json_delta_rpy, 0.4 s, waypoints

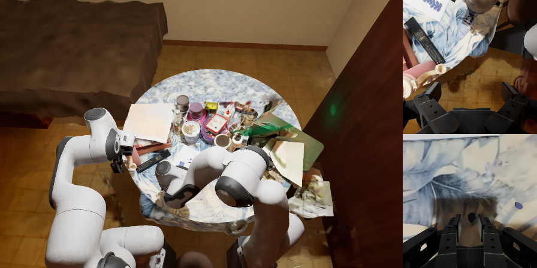R 294 164 32, 0 0 -100, -50 -87 0, 25. L 324 343 357, -4 0 -100, -100 -1 4, 85. Camera -126 4 1250, 56 -1 -83, -2 -100 0

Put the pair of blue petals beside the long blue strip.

{"right": {"position": {"x": 0.1, "y": -0.1, "z": -12.5}, "rotation": {"roll": 0.0, "pitch": -0.5, "yaw": -1.5}, "grip": 0.30}, "left": {"position": {"x": -0.3, "y": 0.1, "z": 0.3}}}
